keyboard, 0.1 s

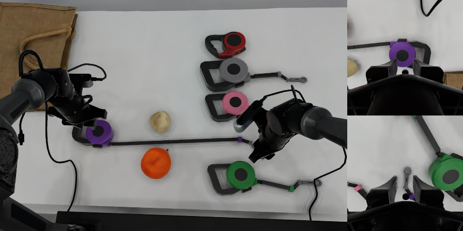R 185 808 235, 0 100 -2, -75 -1 -66, 29. L -289 757 299, 0 100 -2, -100 1 9, 30. Camera 864, -7 92 38, 100 7 0

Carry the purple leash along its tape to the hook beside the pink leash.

R> a3 f2 w2 e1 L> a9 f4 w4
